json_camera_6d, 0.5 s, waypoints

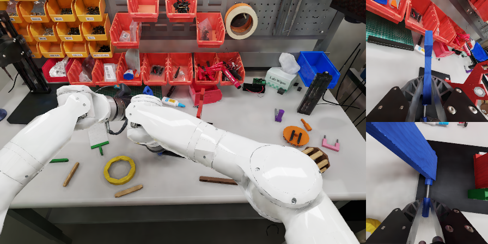R -79 98 784, 4 33 94, 100 4 -6, 14. L -114 -41 785, 51 -4 86, 83 -25 -50, 12. Camera 672, 0 -67 -74
{"right": {"position": [-0.079, 0.098, 0.784], "rotation": [0.059, -0.942, 0.331, 0.998, 0.043, -0.055], "gripper": 0.014}, "left": {"position": [-0.114, -0.041, 0.785], "rotation": [-0.232, -0.968, 0.095, 0.827, -0.247, -0.505], "gripper": 0.012}}

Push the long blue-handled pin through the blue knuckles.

{"right": {"position": [-0.078, 0.092, 0.790], "rotation": [0.060, -0.942, 0.330, 0.998, 0.044, -0.054], "gripper": 0.000}, "left": {"position": [-0.114, -0.041, 0.785], "rotation": [-0.232, -0.968, 0.095, 0.827, -0.247, -0.505], "gripper": 0.000}}
